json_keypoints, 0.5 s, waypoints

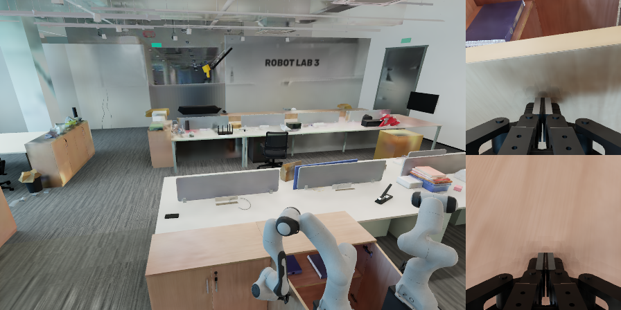R 229 -439 350, 26 74 -63, -97 18 -18, 1. L 224 408 341, 27 -76 -59, -96 -17 -21, 1. Camera -791 967 1750, 91 -17 -37, -19 -98 0
{"right": {"points": [198.7, -526.8, 425.3, 239.7, -440.5, 351.9, 219.1, -436.6, 348.1]}, "left": {"points": [192.3, 499.5, 412.6, 214.0, 406.6, 339.1, 234.4, 410.3, 343.5]}}

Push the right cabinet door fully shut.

{"right": {"points": [204.3, -450.2, 431.2, 252.7, -370.9, 354.7, 234.4, -362.8, 354.1]}, "left": {"points": [199.5, 430.8, 419.2, 232.9, 335.8, 353.2, 251.7, 343.6, 354.5]}}
